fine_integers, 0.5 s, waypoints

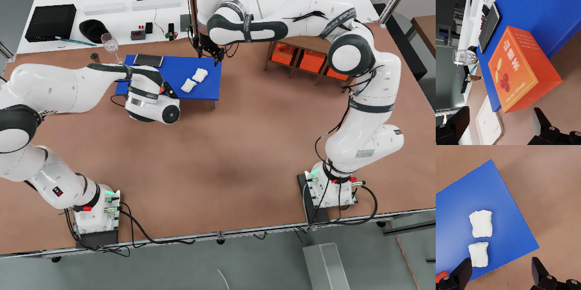R 499 -34 305, 5 6 -100, -61 -79 -8, 78. L 407 267 218, 71 42 -57, -42 -39 -82, 81. Camera -320 -10 1136, 43 -3 -90, -10 -99 -2
49897,-3405,30536,-29005,9996,-436,7844,40665,26697,21794,-20208,9936,-6426,8119

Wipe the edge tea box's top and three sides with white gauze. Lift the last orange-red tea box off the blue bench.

50025,4223,24170,-29679,8573,-477,7892,40212,27094,16898,-13938,12685,-11631,8866
